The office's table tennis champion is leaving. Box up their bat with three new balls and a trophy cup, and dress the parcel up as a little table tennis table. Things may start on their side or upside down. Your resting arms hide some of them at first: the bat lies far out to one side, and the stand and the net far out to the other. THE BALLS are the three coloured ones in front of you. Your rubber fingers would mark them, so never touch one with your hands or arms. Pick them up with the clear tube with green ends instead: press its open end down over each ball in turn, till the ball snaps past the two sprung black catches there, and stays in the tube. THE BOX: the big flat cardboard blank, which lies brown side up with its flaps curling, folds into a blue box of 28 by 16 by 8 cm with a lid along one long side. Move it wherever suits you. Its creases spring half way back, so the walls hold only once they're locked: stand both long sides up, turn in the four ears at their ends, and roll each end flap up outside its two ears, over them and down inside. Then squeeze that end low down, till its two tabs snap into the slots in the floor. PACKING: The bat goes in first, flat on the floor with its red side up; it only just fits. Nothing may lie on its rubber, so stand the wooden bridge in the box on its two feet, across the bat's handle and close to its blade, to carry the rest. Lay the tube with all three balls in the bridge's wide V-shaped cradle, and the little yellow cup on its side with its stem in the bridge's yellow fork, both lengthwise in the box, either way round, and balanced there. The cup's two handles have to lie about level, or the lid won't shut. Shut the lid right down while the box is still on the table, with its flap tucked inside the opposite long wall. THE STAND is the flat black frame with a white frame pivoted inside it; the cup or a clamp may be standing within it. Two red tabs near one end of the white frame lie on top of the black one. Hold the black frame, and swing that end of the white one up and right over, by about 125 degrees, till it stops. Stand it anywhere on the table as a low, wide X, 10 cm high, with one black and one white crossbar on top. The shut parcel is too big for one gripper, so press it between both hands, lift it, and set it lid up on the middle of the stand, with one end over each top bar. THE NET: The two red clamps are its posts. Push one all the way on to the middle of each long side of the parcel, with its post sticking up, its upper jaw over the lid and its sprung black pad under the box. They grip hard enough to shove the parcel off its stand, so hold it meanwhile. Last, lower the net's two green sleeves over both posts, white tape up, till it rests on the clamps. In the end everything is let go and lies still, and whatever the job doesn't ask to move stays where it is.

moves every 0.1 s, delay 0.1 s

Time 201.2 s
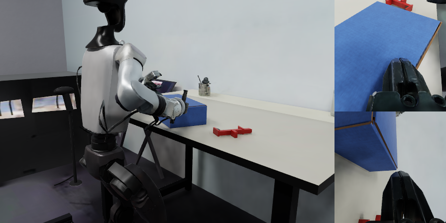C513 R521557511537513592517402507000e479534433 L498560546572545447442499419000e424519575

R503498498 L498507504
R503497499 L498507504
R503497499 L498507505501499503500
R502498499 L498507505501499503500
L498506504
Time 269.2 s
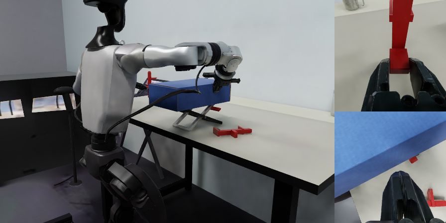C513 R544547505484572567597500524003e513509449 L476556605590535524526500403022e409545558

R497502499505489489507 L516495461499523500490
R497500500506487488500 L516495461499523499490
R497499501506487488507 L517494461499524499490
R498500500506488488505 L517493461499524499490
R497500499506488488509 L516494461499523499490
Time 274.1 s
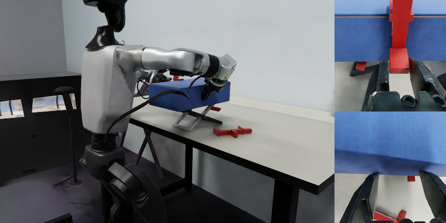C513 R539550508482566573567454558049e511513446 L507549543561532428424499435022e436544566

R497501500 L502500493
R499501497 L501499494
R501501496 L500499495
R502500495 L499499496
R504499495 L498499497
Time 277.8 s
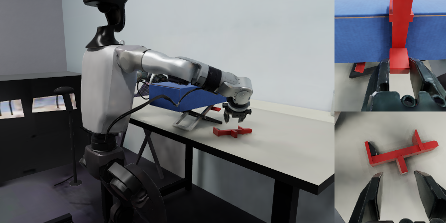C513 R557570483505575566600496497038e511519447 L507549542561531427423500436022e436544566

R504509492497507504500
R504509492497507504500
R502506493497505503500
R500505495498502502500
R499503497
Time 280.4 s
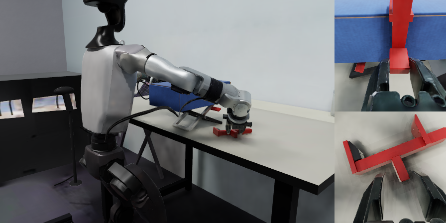C513 R559582488507576564599501489033e514526453 L507549542561531427423500436022e436544566

R501505503500501500492
R500502502500501500492
R500501502500500500471
R500501502500500500475
R499501502500500500486
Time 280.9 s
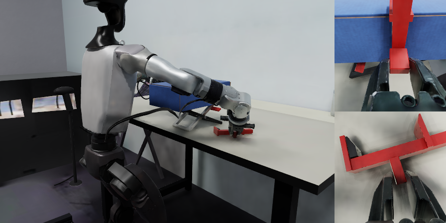C513 R560582489507577564599500488011e514527454 L507549542561531427423500436022e436544566

R499501502500500500490
R499501501500500500490
R499501500500500501490
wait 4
R500484500500500500490
R500468500500499499490
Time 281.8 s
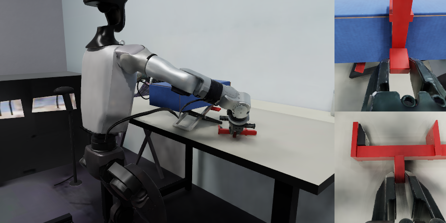C513 R560582488508577563599500488011e513526452 L507549542561531427423500436022e436544566

R499465503503497492490
R500471507507494486490
R499478509509492482490
R502476511510491479490
R503476510510491477490
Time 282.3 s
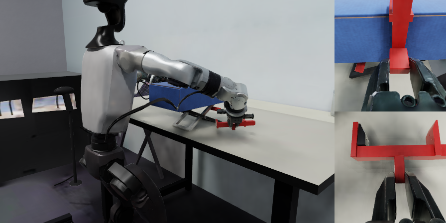C513 R558573488516573567598482496011e510520446 L507549542561531427423500436022e436544566

R503476510511491477490
R503476509510490477490
R502476507509490476490
R501477505508490476490
R501478505508491476490
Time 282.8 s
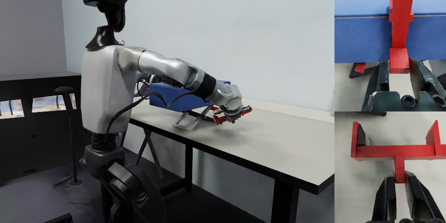C513 R559567490526558577588454505011e507520443 L507549542561531427423500436022e436544566

R501479505508491477490
R499481504508491478490
R498482503508491478490
R497482503508491478490
R497483503507491478490
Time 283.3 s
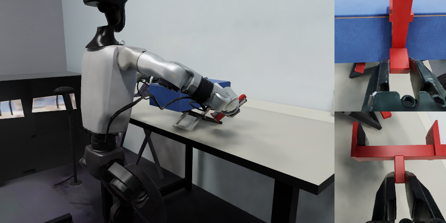C513 R559561492531542585571430509011e506523442 L507549542561531427423500436022e436544566

R496484502507491478490
R495484502507491478490
R494485501507491478490
R494485501507491479490
R494486501507491479490
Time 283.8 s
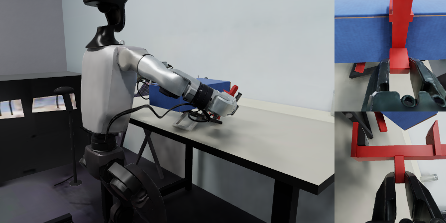C513 R557555494529522593542410508011e507528445 L507549542561531427423500436022e436544566

R493487500507492480490
R492489499506492480490
R492489499506491480490
R493489500505491480490
R492492499504491481490
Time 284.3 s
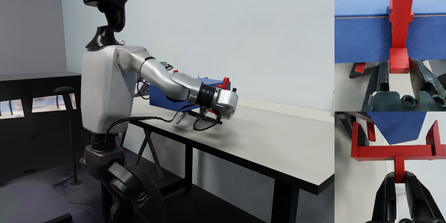C513 R555549495522504597513401501011e509530449 L507549542561531427423500436022e436544566

R492490500505491480490
R494492501503493486490
R497496500501496493490
R499496499
R500496499
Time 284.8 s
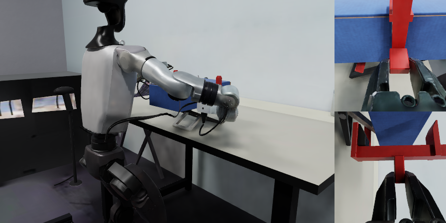C513 R553548496516498599499400499011e510529449 L507549542561531427423500436022e436544566

R500496499
R500497499
R500497500
R500497500
R500497500
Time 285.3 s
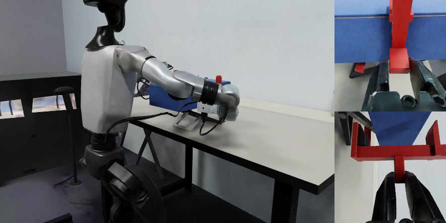C513 R553547495516499599498400499011e510529449 L507549542561531427423500436022e436544566

R500498500
hold
hold
hold
hold
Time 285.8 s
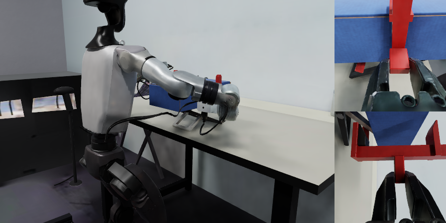C513 R553547495515499599498400499011e509529449 L507549542561531427423500436022e436544566

R498500504
R495499508
R493497511
R492495513 L501500500
R493495512 L501500499
R492495512
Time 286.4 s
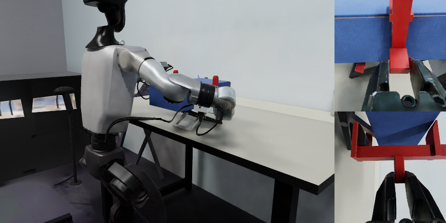C513 R550548498516500599499400500011e506531446 L507549542561531427423500436022e436544566

R492496512 L502500498
R490498513 L502500498
R490500512 L502500497
R490500512 L502499497
R489501511 L502499497
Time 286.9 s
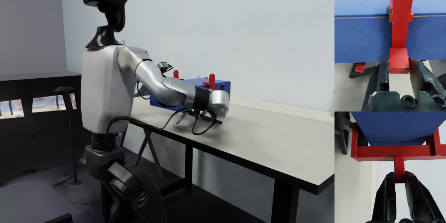C513 R547547503517498599497400498011e503533443 L507549542561531427423499436022e436544566

R492501507 L502500497
R494501506 L502500497
R494502506 L501500497
R493502505 L501500497
R492502504500497502490 L500500497
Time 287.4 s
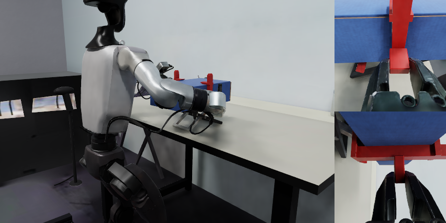C513 R547546504519498598496400499011e502534443 L508549542561532428424500435022e436544566

R495502502500497502490 L499500499
R496502500500497502490 L497500500
R497502499500497501490 L497500501
R497502499 L498499500
R497502500 L498500501
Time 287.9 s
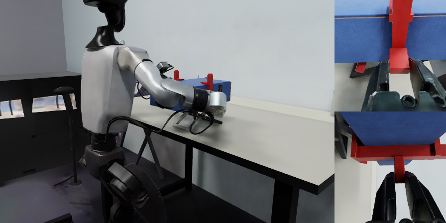C513 R547546504517498599497400498011e502534443 L508549542561532427423500436022e436544566

R497502501 L498500501
R497502501 L498500501
R497502501
R497502500
R497502500
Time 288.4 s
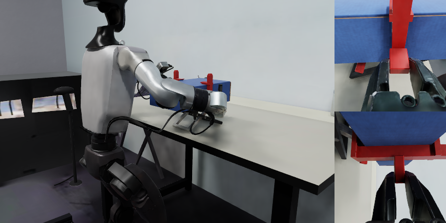C513 R546547504516498599497400498011e502534443 L507549542560531427423500436022e436544566

R498501501
R498501500
R499501500
hold
hold
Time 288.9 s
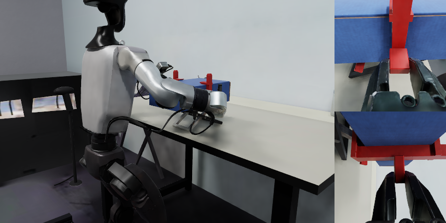C513 R546547504515498599497400498012e502534443 L507549542560531427423500436022e436544566

hold
R500501500500500501518 L500500500500500500517
R500501500500500501518 L500500500500500501517
R501500500500500500514 L500501500500500501515
R504498499 L500503500
R503498500 L500502500
R502499500 L500502500
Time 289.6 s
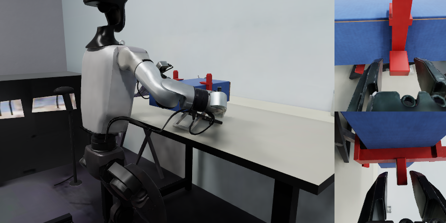C513 R545547504515498599499400499027e503533444 L507548542560531426423499436038e435544566

hold
R507499487 L490500511
R514499475 L481498522
R514494472500500499507 L474498528504499499500
R509489476501500499507 L473499526507499499500
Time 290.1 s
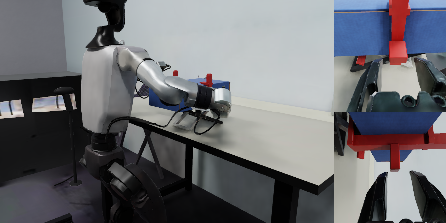C513 R550545498515496599495400496030e505531445 L502549548560533427423500436038e431542567

R503479483503499497512 L473504522514499499500
R502473488505498495509 L474507519519499499500
R501477492504498496508 L475511518523498499500
R501484495503498497500 L475511518524498499500
R500493497 L475511519524498499500
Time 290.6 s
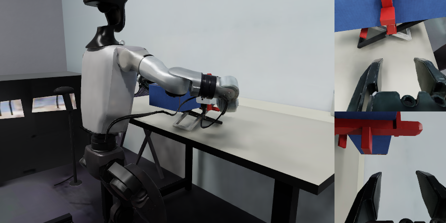C513 R551534493512488599489401489044e508525445 L489554557561554442424518437038e418538568

R500498498 L476510520524498499500
L477509520524498500500
R500501499 L477509521525498500500
L478508521525498500500
L478508522525498500500
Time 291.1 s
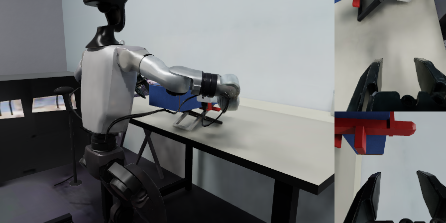C513 R551534493512488599489401489044e508525445 L478559565561571465425537445038e407533565

L480507523525498501500
L480506524525498502500
L481506524526498503500
L480506525526498503500
L481505525526498503505
